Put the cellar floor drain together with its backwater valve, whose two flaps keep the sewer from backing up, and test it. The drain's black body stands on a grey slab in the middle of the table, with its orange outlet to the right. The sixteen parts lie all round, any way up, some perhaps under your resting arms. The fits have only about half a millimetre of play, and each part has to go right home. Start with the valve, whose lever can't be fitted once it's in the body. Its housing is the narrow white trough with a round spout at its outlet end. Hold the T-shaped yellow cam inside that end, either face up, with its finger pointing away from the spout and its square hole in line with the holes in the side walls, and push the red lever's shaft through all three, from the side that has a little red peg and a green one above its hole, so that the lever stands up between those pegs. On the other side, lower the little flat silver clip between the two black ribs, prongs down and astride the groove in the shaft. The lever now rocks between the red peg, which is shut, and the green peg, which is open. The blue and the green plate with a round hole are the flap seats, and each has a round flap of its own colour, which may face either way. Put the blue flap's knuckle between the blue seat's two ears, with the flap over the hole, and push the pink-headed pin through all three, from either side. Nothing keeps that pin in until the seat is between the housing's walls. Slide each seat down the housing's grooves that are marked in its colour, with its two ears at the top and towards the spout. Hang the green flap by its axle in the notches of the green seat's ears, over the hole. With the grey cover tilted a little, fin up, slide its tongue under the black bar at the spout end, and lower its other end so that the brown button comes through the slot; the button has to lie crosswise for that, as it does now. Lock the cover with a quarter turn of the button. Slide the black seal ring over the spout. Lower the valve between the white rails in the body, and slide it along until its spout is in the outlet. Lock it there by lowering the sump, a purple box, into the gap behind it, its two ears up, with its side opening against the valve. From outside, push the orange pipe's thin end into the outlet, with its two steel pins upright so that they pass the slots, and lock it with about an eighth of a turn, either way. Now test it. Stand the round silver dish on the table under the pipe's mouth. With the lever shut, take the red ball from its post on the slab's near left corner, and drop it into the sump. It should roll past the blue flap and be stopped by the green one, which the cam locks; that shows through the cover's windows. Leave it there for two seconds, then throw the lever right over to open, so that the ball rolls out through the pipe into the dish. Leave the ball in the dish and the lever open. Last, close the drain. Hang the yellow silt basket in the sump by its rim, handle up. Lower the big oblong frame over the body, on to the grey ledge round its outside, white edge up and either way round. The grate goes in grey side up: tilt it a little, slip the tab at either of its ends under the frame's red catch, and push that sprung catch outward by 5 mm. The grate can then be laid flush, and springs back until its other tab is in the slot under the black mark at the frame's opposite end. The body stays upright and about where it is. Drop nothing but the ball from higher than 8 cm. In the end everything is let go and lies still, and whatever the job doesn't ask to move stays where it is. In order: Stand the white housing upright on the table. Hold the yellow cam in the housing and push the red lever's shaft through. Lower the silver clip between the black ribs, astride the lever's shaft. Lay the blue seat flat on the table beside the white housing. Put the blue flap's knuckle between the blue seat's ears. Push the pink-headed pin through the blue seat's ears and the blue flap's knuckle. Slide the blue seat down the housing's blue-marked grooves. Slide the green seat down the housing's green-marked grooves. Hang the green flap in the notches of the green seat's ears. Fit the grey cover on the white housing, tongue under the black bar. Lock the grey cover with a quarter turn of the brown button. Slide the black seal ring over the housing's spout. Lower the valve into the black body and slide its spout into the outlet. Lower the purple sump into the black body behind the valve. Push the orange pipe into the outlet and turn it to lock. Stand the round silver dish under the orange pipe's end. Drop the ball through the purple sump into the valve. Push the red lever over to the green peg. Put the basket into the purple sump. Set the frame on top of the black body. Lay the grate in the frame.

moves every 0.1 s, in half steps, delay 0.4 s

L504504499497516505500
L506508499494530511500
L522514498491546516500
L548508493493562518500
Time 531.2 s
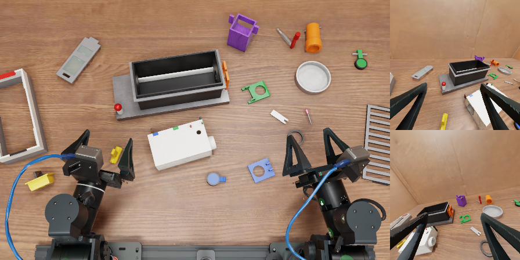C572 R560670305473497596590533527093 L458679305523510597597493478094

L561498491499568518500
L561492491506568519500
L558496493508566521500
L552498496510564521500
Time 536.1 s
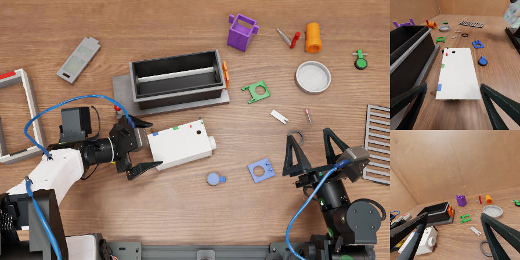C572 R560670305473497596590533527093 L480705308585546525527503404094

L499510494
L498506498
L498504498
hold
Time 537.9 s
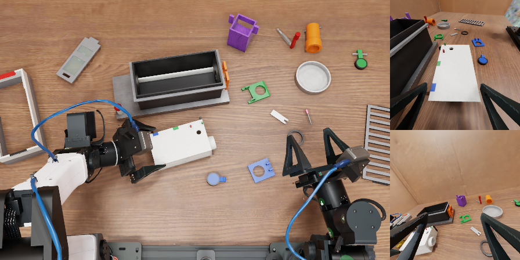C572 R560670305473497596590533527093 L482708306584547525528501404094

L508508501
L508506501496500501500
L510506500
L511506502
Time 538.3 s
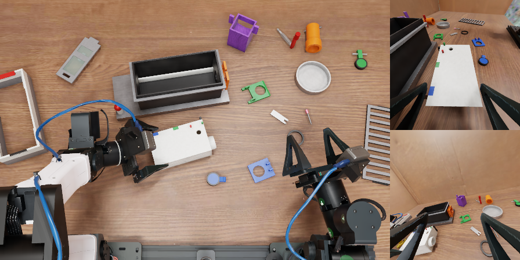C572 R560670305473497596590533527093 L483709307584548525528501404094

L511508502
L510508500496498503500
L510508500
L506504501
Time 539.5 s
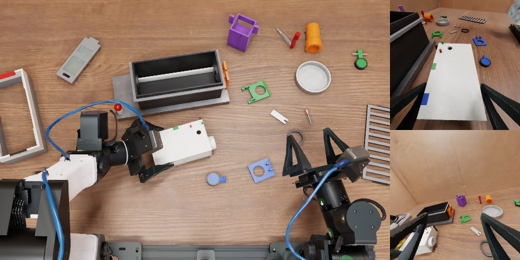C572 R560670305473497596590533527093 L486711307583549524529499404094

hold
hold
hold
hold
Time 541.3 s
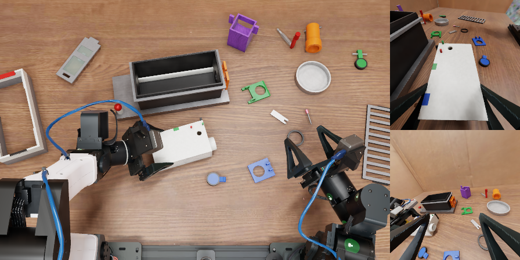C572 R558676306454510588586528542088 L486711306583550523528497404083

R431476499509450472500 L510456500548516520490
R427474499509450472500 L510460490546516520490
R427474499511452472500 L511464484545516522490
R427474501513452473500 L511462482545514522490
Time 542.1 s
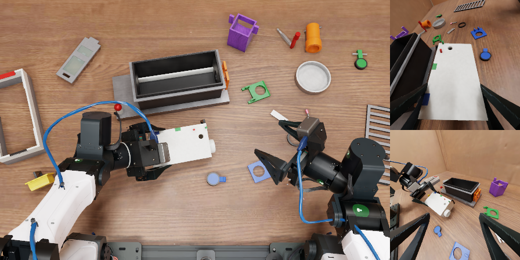C572 R539676304423529557562516577088 L487704305574559532516531406083

R431480513514456475500 L508456486549512524490
R433478512514456477500 L506454489549510524490
R435480514514456479500 L506456489547510524490
R439482513515456481500 L504458491547508524490
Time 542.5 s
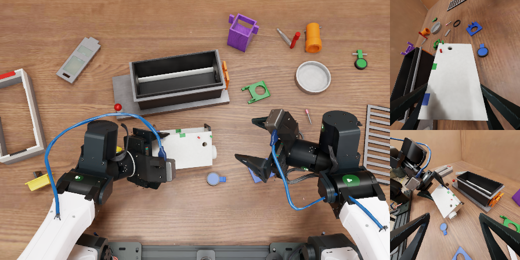C572 R527678304415541534542513590088 L488699301569561539502552415083

R445482512513458483500 L503460495546506520490
R459480512516468489500 L498468502537502514490
R464480513515468491500 L496472503533502514490
R467482510510470490500 L498474500531502513490
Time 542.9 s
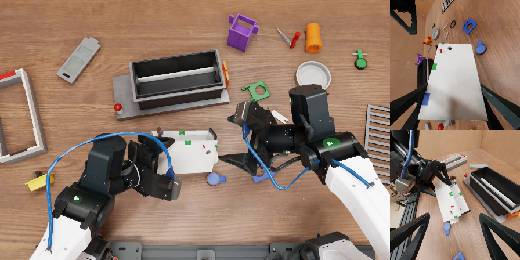C572 R517679304416553512521512597088 L490694297565561547487569429083

R466484512511470492500 L500470500531504513490
R474484511511476496500 L499470504528500507490
R475484509511476494500 L499472504528500507490
R475486507507472493500 L501470504532502508490
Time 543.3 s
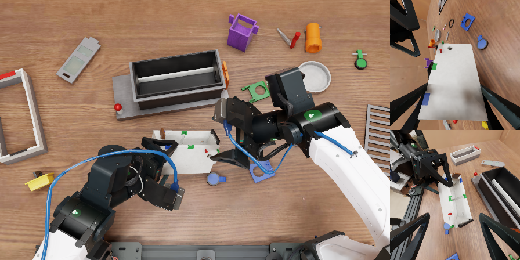C572 R512679304420560499507511599088 L490691296561559553477577441083

R471486509506468491500 L501470504534504510490
R476490511508464488500 L499470506541504513490
R477488510508458486500 L499470508546506516490
R482488511511468494500 L498470511536502510490
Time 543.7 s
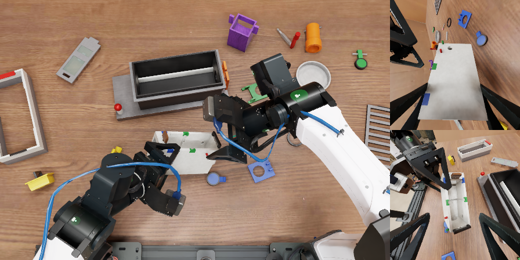C572 R509679304425565487494513599088 L491689294559557557467582453083

R482492515514478501500 L496472513527498503490
R489492508511488504500 L496472513518494497490
R489490506507492505500 L500474510513494494490
R489492504505494503500 L500472510513496492490
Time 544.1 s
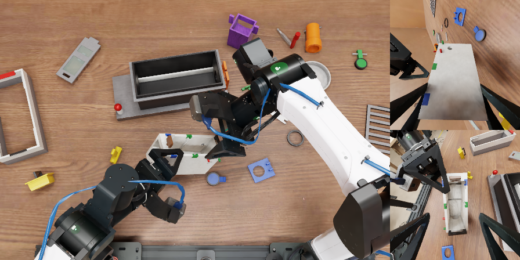C572 R506678304435571472479518596088 L491689293557554562456584468083

R489490504 L502472510510496490490
R491492504 L501480508507496493490
R494496501 L499486504505496495490
L498492502
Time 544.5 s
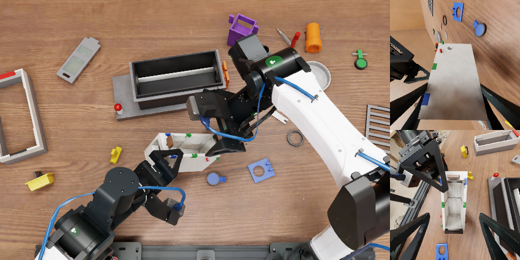C572 R506678305437572472473514595088 L491688294556552565452584473083

L500496500
hold
hold
hold
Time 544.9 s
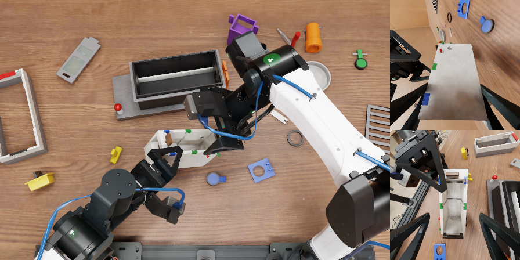C572 R505677305437572472471512595088 L491685295556548567455586477083

R487510494500502502500
R478520490503502504500
R483522485
R491524475494504499500
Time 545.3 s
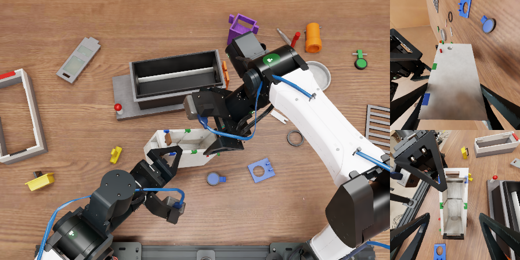C572 R505677305437572472471512595088 L491685295556547568456587477083

R490518481498506500500
R494514481
R496508480
R497504484
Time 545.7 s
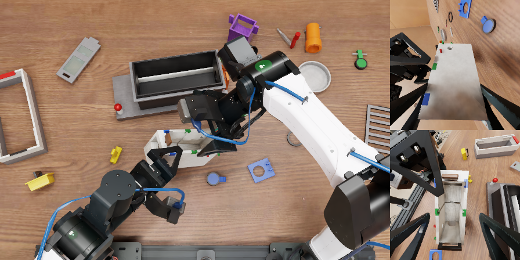C572 R501680305436572473469509595088 L491685295556547568456587476083

R497504484
R499506484
R499508484
R499508484
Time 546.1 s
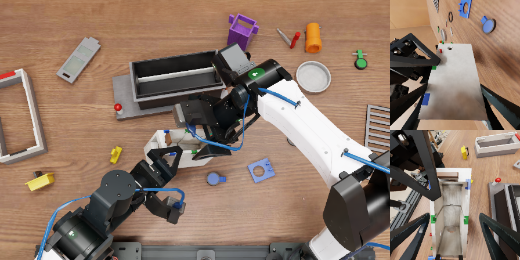C572 R499683304436572473470510595088 L491685295556547568456587477083

R502504487
R506500489
R509498492
R509498492
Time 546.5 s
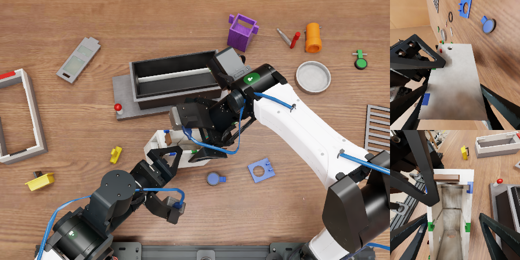C572 R497685303436571473470509595088 L491685295556547568456587477083

R509498492
R509498492
R507496495
R506498497
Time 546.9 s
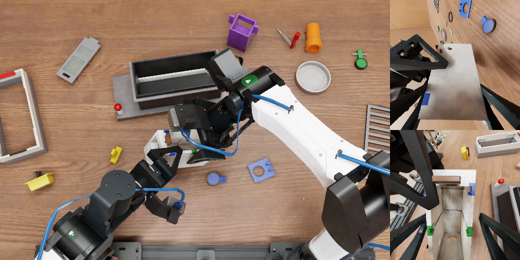C572 R496686302436571473471510595088 L491685295556547568456587477083

hold
hold
hold
R500500500500500500460
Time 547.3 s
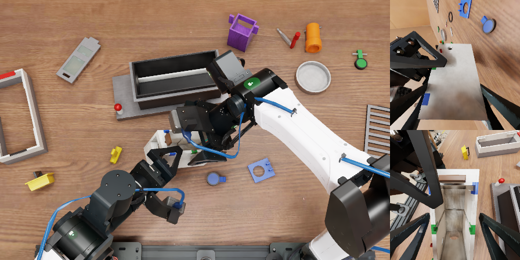C572 R497685301435571473472510595088 L491685295556547568456587477083

R500500500500500500460
R500500500500500500460
R500500500500500500460
R500500500500500500460
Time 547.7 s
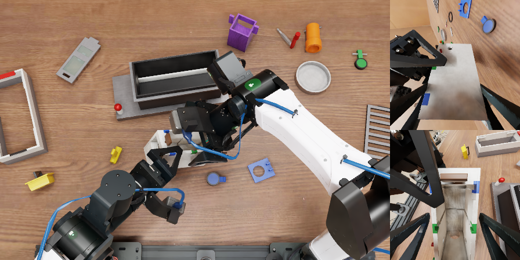C572 R497685301436572474472510595088 L491685295556547568456587477083

R500500500500500500460
hold
hold
hold
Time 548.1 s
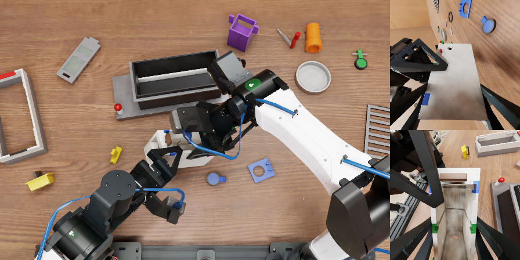C572 R497685301436572474472510596056 L491685295556547568456587477083

hold
L500500502500500500514
L500500500500500500510
L500500500500500500509
L498506498
L498506498
L498506498
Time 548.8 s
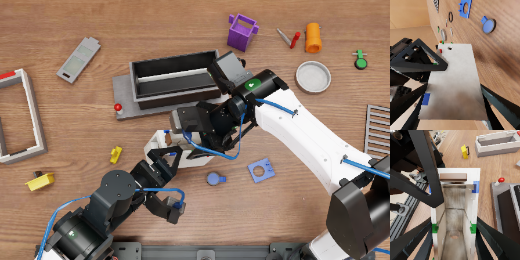C572 R497686301436572474472510596056 L491684295557546568456587477088

L498504498
L500504498
L500504500
R498496498 L500504500
R498496498 L500504500
R498496498
hold
R498496498
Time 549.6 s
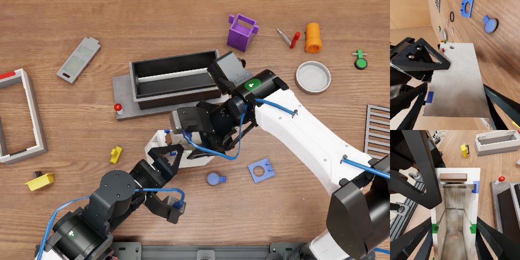C572 R497686301436573474472510596056 L491684295557546568457587477092

R498496498
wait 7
L495480495505500495500
L490462490510500490500
L477448476510500490500
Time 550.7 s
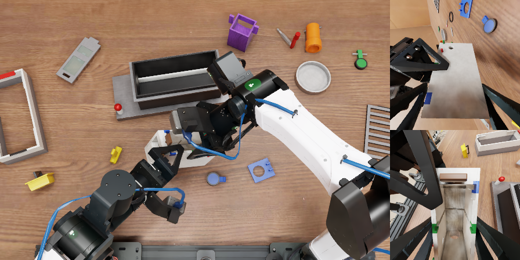C572 R497686301436572474472510596056 L491685295556546568456587477092

L469446463509500492500
L480446459504504491500
L495444460504506487500
L496464478493492483500
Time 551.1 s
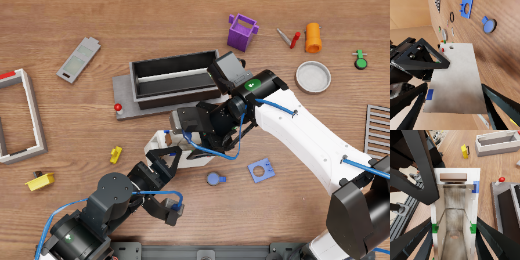C572 R497686301436572474472510596056 L490683293557546569457587478092

L489480494484476479500
L473488509477460476500
L466490516475454474500
L461486519475450472500
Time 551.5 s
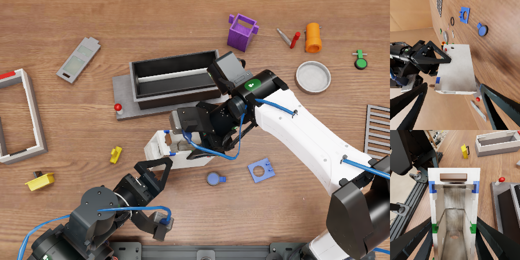C572 R497686301436572474472510596056 L486680287558546568457587478092

L459488522473450473500
L455488522474450470500
L452488525474450470500
L451488523476452470500
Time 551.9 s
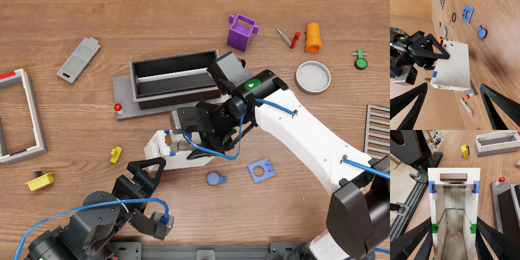C572 R497686301436572474472510596056 L483680286552550569469587461092

L455488520476456470500
R500504500507486493490 L461488517476460468500
R500510498514472487490 L462486517475464466500
R492522503523462482490 L464486517475464466500
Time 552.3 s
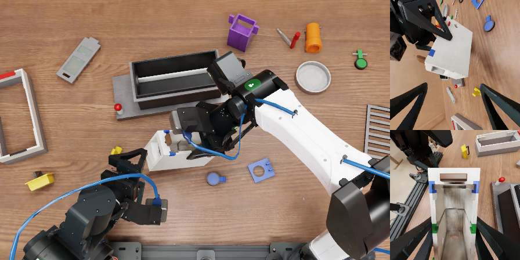C572 R497686301436572474472510596056 L475681289538556574491582443092

R490546510529458478490 L468486516477466466500
R494564509530456474490 L471486518477468466500
R496570509529456472490 L469484518478466467500
R496570509529454472490 L473484517480466467500
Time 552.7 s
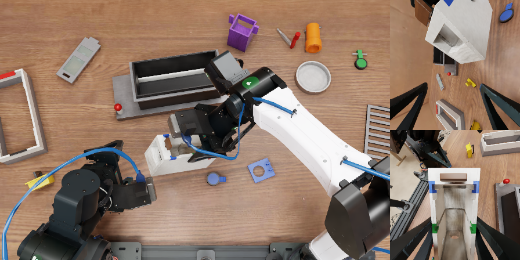C572 R497684299440574470466509593056 L465681292525563574517572433092

R496570511529454472490 L473484517482466467500
R500566510529454472490 L473484517482464467500
R502564512531456470490 L475484517480462467500
R507554515531456470490 L481484516480462469500
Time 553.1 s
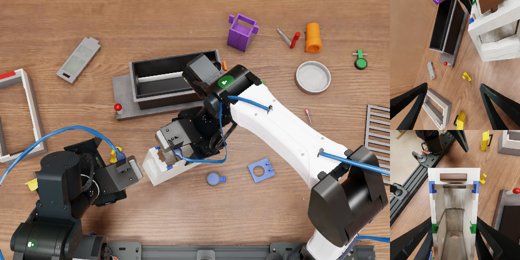C572 R494690298454583469446501584056 L458681295519570568541558429092

R509546517531456470490 L482484515482460469500
R512546520522470476490 L486484511484460470500
R514546522515482481490 L491484508485464474500
R516546521509490484490 L495484507490468477500
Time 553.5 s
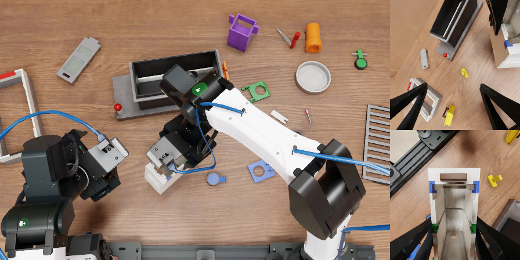C572 R492697296470591472428498569056 L452681297515578561562540433092

R515540518508494486490 L496484509495478485500
R513542516506496487490 L497486507500484490500
R512546512504498487490 L497484507503490493500
R516550509502498487490 L497484505503494495500
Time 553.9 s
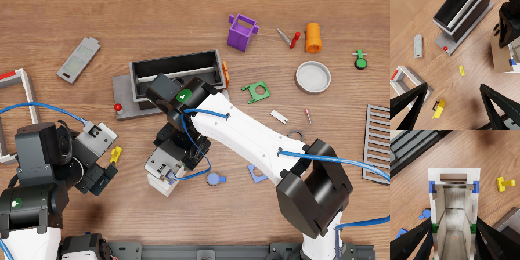C572 R492701296480595476418498558056 L450681298514583554578524442092

R518556507501498486490 L497486505504494497500
R523552502499498484490 L497486505504496497500
R523548502499498484490 L497488505
R521542502499498484490 L499492504
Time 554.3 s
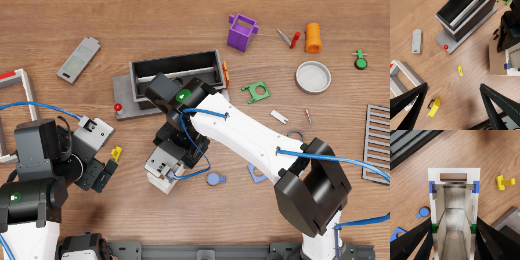C572 R491702298480596478418495557056 L450681298515584552583519447092

R521542504499498486490 L502496502
R521542504499498486490
R521540504499498486490
R519534503499498486490
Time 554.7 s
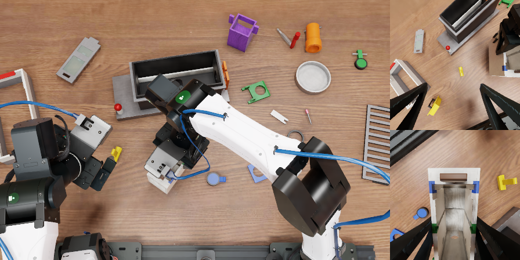C572 R491703298480596478418495557056 L449680299514583554584519449092

R513520504502500491490
R507508503
hold
hold
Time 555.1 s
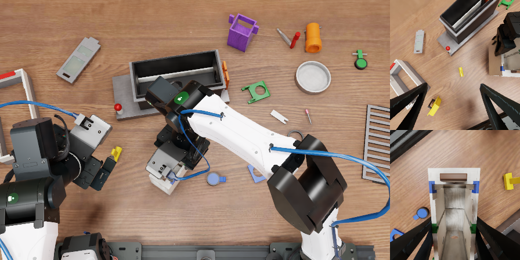C572 R492707298484596478417499556056 L449680299514583554584518449092

R498496500
R498496500
R498496500
hold
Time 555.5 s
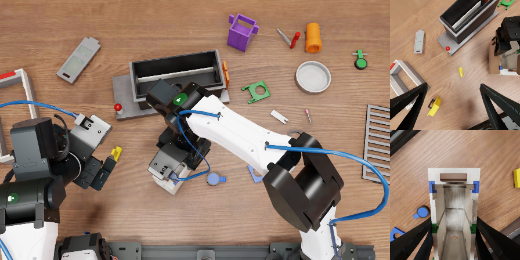C572 R494709298487597478417501556056 L450679299515583554584518449092

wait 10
R500496500500500500538
R500496500500500500538
R498498500500500500529
hold
hold
hold
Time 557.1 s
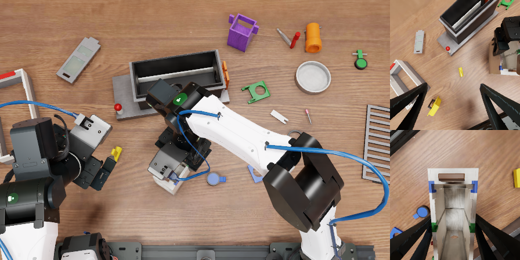C572 R494709298487597478417501556064 L450679299515583554584518449092

hold
hold
R498498502
R498498502
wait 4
R497490507502500502500 L500502500491486496460
R496482513503502504500 L502504500484474491460
R499472518505502505500 L498508500477462488475
R505466517 L494510501477456488493
R508450519503504504500 L492512503477452488500
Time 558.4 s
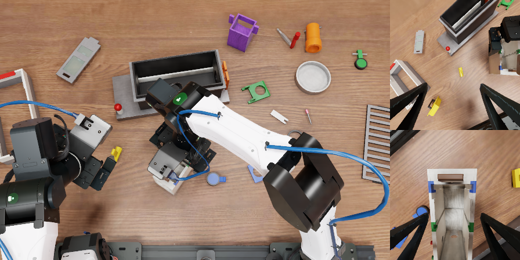C572 R494708298486597479417501556093 L450679299515583554584518449092

R510438523505506507500 L491512504477452488500
R519426525504520509500 L491514504478452490500
R529420523500534510500 L491516504478454490500
R526438518496532509500 L492512503484464493500
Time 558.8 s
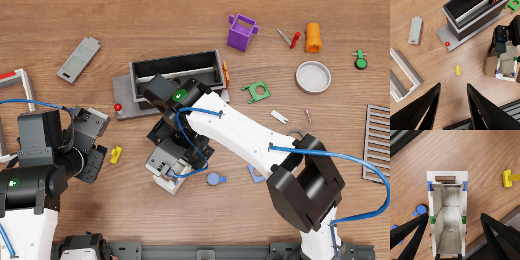C572 R492705300484597480417498556093 L450680299513587547591508460046

R531444523494538509500 L492512503484466493500
R538446530492542510500 L494514503482464493500
R536456528493536507500 L494512503485470495500
R541454535496538511500 L494514503485470495500
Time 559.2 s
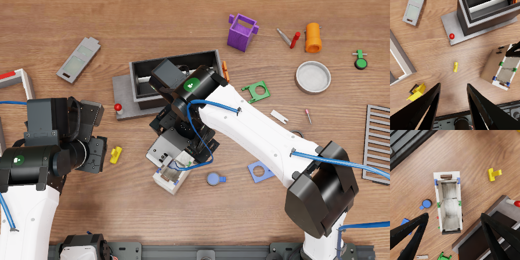C572 R494692302478596484422493563093 L449683300510593536598496483046

R546454538496538511500 L494514503483468495500
R548462538494536509500 L494516503485470495500
R553466543494536509500 L495516505485470495500
R553468547494536511500 L494516503485468495500
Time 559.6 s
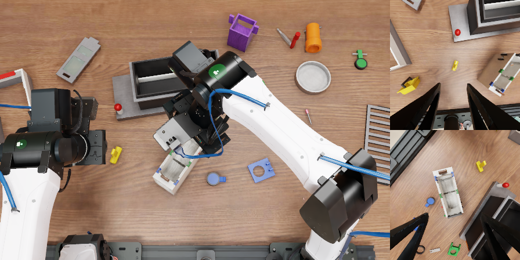C572 R498684306472595487434491575093 L449685301509595529600491498046

R556470549496534511500 L495516505485470495500
R558470550496534511500 L494518503482468493500
R560472552496534511500 L494516503482468493500
R563476554496534513500 L496516503484470491500
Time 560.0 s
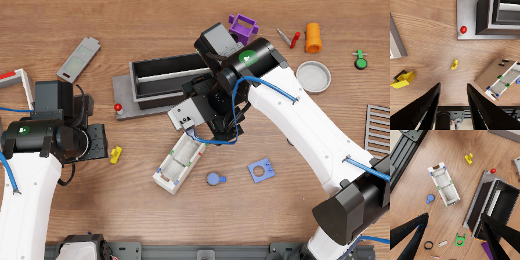C572 R506677313464593493451488586093 L449688302510597522598487514046

R565480555496534513500 L494516503484468491500
R565482557496532513500 L494516503484468491500
R564482561496532513500 L496516503484468491500
R544492543496524509500 L496512503489476494500
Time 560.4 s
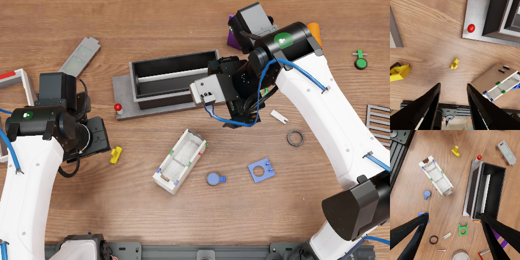C572 R516672321459591499468487594093 L449690303510598515595486529046

R545506545494524509500 L496512503489476494500
R550516550492526510500 L496512503486474492500
R565516567492530512500 L496516501484470491500
R551520554491524508500 L496512501486476492500
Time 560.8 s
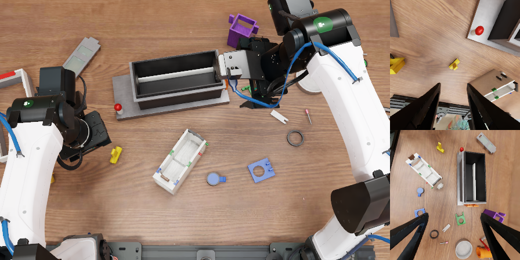C572 R526667331454588508486483598093 L449693304513599509589484544046

R549526554492524510500 L496512499486476492500
R552524560492526512500 L496512501486474492500
R566524571492532512500 L496514501484472491500
R551526554492524510500 L496512501487478494500
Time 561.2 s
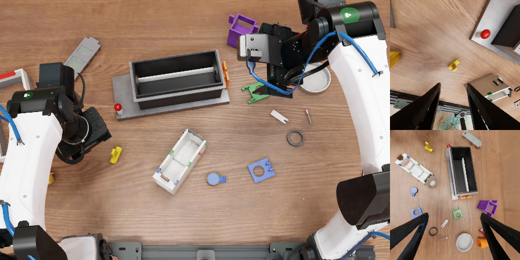C572 R534665338452586515499483599093 L448695305516599504582484555046

R548532552492524510500 L496510501486476492500
R553532557494526511500 L496510501486474492500
R568534569494532513500 L496512501484470491500
R554536551490526510500 L498510498486478492500
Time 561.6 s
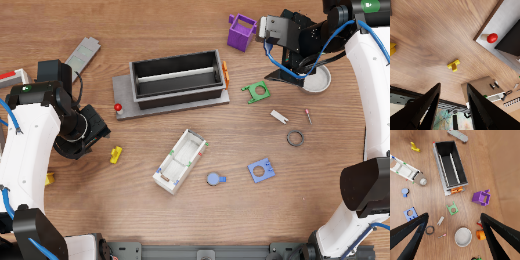C572 R543665346450584521513483598093 L448696306519598500575485565046

R550538550490526512500 L498510498486476492500
R553540555492528514500 L498510498484474493500
R564544561493534516500 L498512498482470491500
R570554562491538516500 L500512498480468489500
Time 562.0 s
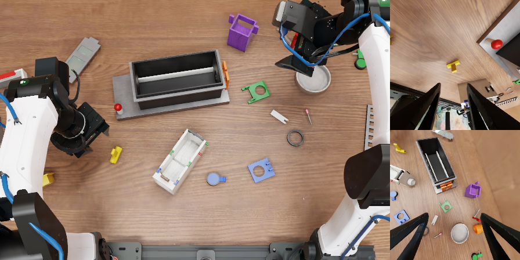C572 R551666354450582529526483595093 L448697307523597496566487574046

R568562561489540516500 L500510498480466489500
R558564548487536517500 L500508500482468489500
R559580542483538519500 L500506498482466489500
R561594542482540522500 L500506498479464488500
